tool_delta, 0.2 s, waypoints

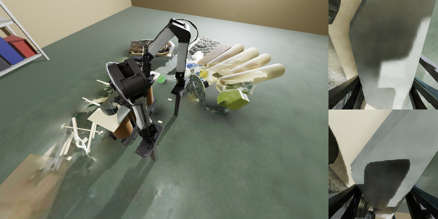R -152 648 705, -20 96 -18, 90 11 -43, 78. L -252 648 496, -8 99 6, 89 10 -43, 78. Camera 1076, 0 81 59, 100 0 0

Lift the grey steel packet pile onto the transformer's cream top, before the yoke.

R500499500500500500520 L503499499500500500519
